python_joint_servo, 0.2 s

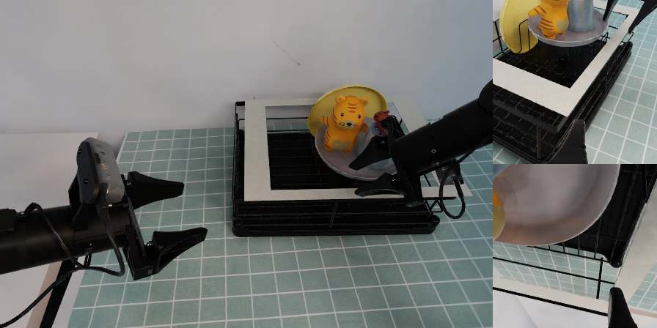R joints 8 93 -67 42 60 73, 332 -144 186, 18 59 -79, -98 1 -22, 43. L joints 6 59 -35 -77 61 103, 234 128 251, 43 -82 -38, -89 -46 0, 73. Camera 19 34 577, 67 3 -74, 0 -100 -4
right.servo_j([0.135, 1.619, -1.168, 0.734, 1.044, 1.269])
right.gripper.move(0.043)
left.servo_j([0.097, 1.036, -0.610, -1.348, 1.065, 1.800])
left.gripper.move(0.073)

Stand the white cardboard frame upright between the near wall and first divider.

right.gripper.move(0.044)
left.servo_j([0.108, 1.032, -0.593, -1.373, 1.090, 1.818])
left.gripper.move(0.074)
